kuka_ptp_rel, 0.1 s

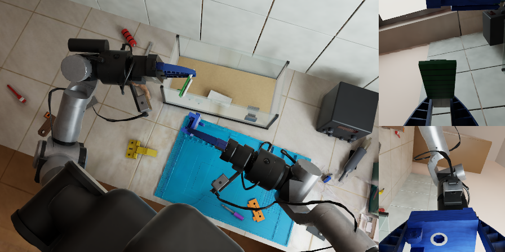R joints -82 -51 95 -97 148 44 27, 296 134 259, -22 98 2, -20 -6 98, 78. L joints -6 33 33 -110 116 71 -109, 397 231 316, 56 -83 5, 19 7 -98, 19. Camera 127 12 1055, 21 17 -96, 64 -77 0

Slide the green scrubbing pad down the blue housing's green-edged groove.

R: GRIP(37.0)
L: PTP_REL {A1 0.56, A2 -3.62, A3 -3.27, A4 0.87, A5 -2.46, A6 -0.83, A7 4.20}
L: GRIP(0.0)
